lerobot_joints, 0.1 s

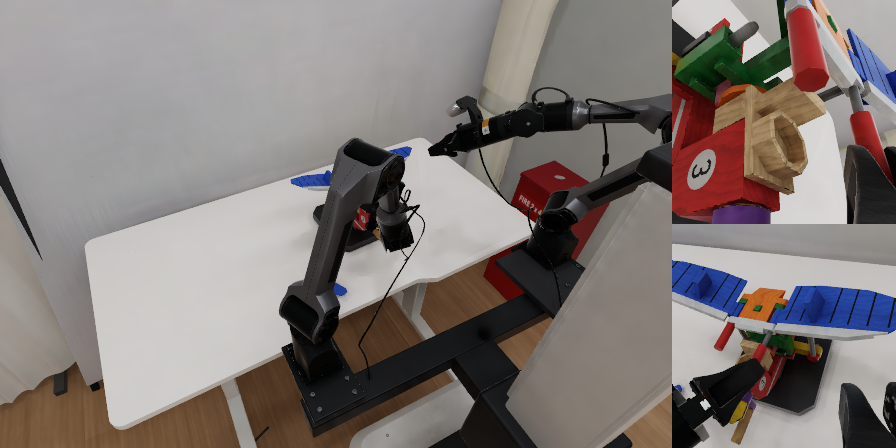R joints 29 57 -32 5 15 6, 265 -154 294, 68 42 -60, 39 -90 -19, 16. L joints -68 119 -41 -51 -66 -42, 297 -21 177, 89 -37 -26, 0 -58 82, 12. Camera -392 449 840, 66 -33 -68, -45 -89 0
{"right_j1.pos": 28.7, "right_j2.pos": 56.7, "right_j3.pos": -32.3, "right_j4.pos": 5.3, "right_j5.pos": 15.2, "right_j6.pos": 6.5, "right_grip.pos": 16, "left_j1.pos": -68.0, "left_j2.pos": 118.5, "left_j3.pos": -41.3, "left_j4.pos": -50.8, "left_j5.pos": -66.2, "left_j6.pos": -42.0, "left_grip.pos": 12}

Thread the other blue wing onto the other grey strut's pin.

{"right_j1.pos": 28.7, "right_j2.pos": 56.7, "right_j3.pos": -32.3, "right_j4.pos": 5.3, "right_j5.pos": 15.2, "right_j6.pos": 6.5, "right_grip.pos": 15, "left_j1.pos": -68.5, "left_j2.pos": 116.8, "left_j3.pos": -44.2, "left_j4.pos": -56.9, "left_j5.pos": -60.5, "left_j6.pos": -31.5, "left_grip.pos": 0}
